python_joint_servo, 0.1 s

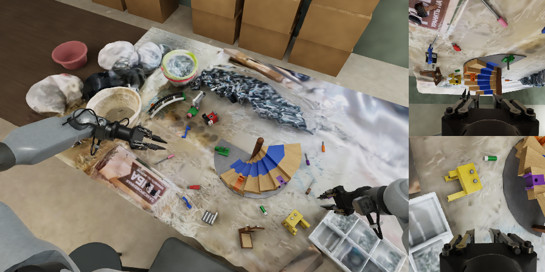R joints 43 31 -93 78 10 33 -56, 549 -301 90, 11 33 -94, 64 70 32, 30. L joints 138 13 -76 -81 105 24 -61, 471 292 165, 29 -89 -36, 95 31 0, 26. Camera 135 -39 949, 47 23 -85, 44 -90 0
right.servo_j([0.757, 0.546, -1.623, 1.363, 0.167, 0.581, -0.982])
right.gripper.move(0.030)
left.servo_j([2.405, 0.224, -1.322, -1.413, 1.826, 0.425, -1.066])
left.gripper.move(0.026)

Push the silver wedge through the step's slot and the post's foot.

right.servo_j([0.737, 0.671, -1.608, 1.354, -0.042, 0.587, -0.948])
right.gripper.move(0.031)
left.servo_j([2.403, 0.216, -1.323, -1.412, 1.822, 0.425, -1.071])
left.gripper.move(0.027)
